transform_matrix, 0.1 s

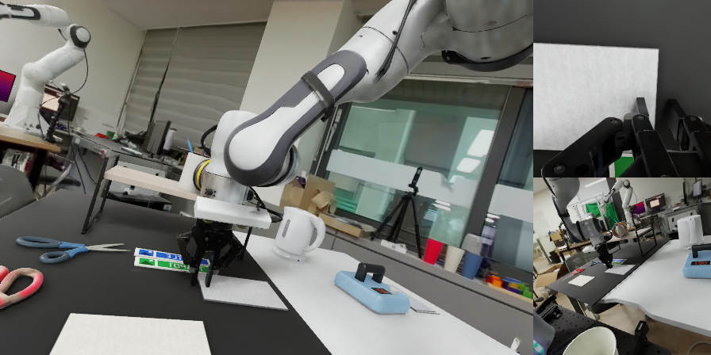R 553 204 24, 0 -7 -100, 11 99 -7, 25. Camera 50 397 264, 88 -47 0, -44 -84 30
matrix: -0.994 0.111 -0.004 0.553 0.111 0.991 -0.070 0.204 -0.004 -0.070 -0.998 0.024; gripper: 0.025

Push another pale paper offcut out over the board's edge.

matrix: -0.986 0.164 -0.009 0.544 0.164 0.984 -0.070 0.178 -0.002 -0.070 -0.998 0.029
